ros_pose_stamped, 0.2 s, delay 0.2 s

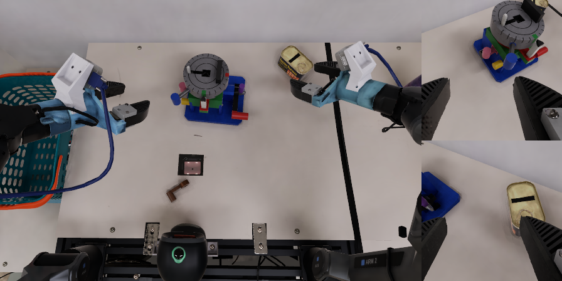R 455 -266 117, 61 55 -56, 59 -79 -14, 81. L 354 154 193, 54 -55 -64, -60 -78 16, 68. Camera 109 -27 685, 29 1 -96, 1 -100 -1
right_pose: {position: {x: 0.4546, y: -0.2661, z: 0.1168}, orientation: {x: -0.849, y: -0.248, z: -0.419, w: 0.204}}
right_gripper: {position: 0.0806}
left_pose: {position: {x: 0.3542, y: 0.1536, z: 0.1926}, orientation: {x: 0.867, y: -0.259, z: 0.375, w: 0.203}}
left_gripper: {position: 0.0684}

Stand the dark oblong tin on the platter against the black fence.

right_pose: {position: {x: 0.4983, y: -0.2802, z: 0.0907}, orientation: {x: -0.846, y: -0.284, z: -0.420, w: 0.167}}
right_gripper: {position: 0.0816}
left_pose: {position: {x: 0.3246, y: 0.1824, z: 0.1943}, orientation: {x: 0.842, y: -0.224, z: 0.435, w: 0.228}}
left_gripper: {position: 0.0686}
